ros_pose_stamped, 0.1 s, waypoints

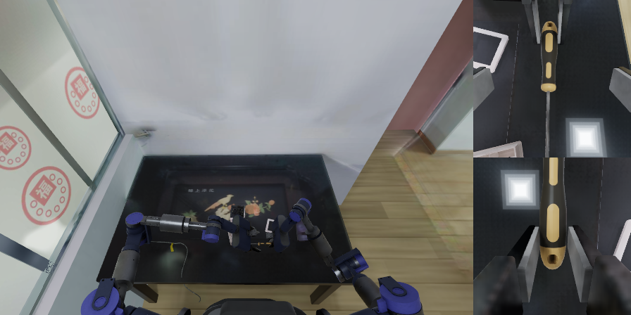R 405 -123 106, 0 26 -96, 100 0 0, 21. L 401 -49 145, 0 -65 -76, -100 0 0, 90. Camera -83 25 1316, 67 3 -74, 1 -100 -3
right_pose: {position: {x: 0.4045, y: -0.1233, z: 0.1058}, orientation: {x: -0.699, y: -0.702, z: -0.093, w: 0.095}}
right_gripper: {position: 0.0213}
left_pose: {position: {x: 0.4006, y: -0.0488, z: 0.1446}, orientation: {x: 0.665, y: -0.662, z: 0.244, w: 0.245}}
left_gripper: {position: 0.0897}

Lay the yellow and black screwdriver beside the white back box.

right_pose: {position: {x: 0.4045, y: -0.1231, z: 0.1063}, orientation: {x: -0.701, y: -0.701, z: -0.093, w: 0.093}}
right_gripper: {position: 0.0000}
left_pose: {position: {x: 0.4007, y: -0.0528, z: 0.1386}, orientation: {x: 0.665, y: -0.662, z: 0.244, w: 0.245}}
left_gripper: {position: 0.0770}
